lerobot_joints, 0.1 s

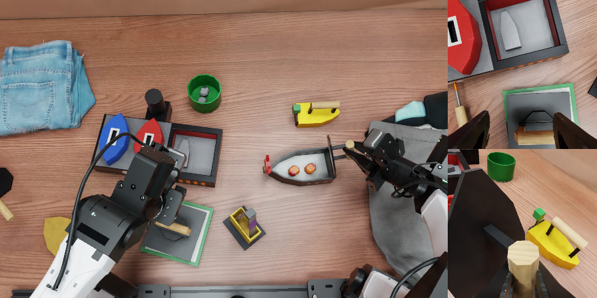R joints -30 77 35 -18 -63 -69, 295 -245 141, 64 65 -40, 76 -62 21, 17. L joints -29 57 50 -57 -5 -4, 209 143 167, 43 -14 -89, -41 -91 -5, 52. Camera 25 31 893, 34 -1 -94, -3 -100 0
{"right_j1.pos": -29.6, "right_j2.pos": 77.0, "right_j3.pos": 34.5, "right_j4.pos": -17.9, "right_j5.pos": -62.6, "right_j6.pos": -69.3, "right_grip.pos": 18, "left_j1.pos": -29.2, "left_j2.pos": 57.4, "left_j3.pos": 50.0, "left_j4.pos": -56.8, "left_j5.pos": -5.0, "left_j6.pos": -4.2, "left_grip.pos": 55}

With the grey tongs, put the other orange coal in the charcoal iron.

{"right_j1.pos": -24.1, "right_j2.pos": 70.1, "right_j3.pos": 32.4, "right_j4.pos": -17.1, "right_j5.pos": -53.7, "right_j6.pos": -67.1, "right_grip.pos": 0, "left_j1.pos": -18.1, "left_j2.pos": 58.9, "left_j3.pos": 51.7, "left_j4.pos": -56.8, "left_j5.pos": -1.5, "left_j6.pos": -0.6, "left_grip.pos": 55}
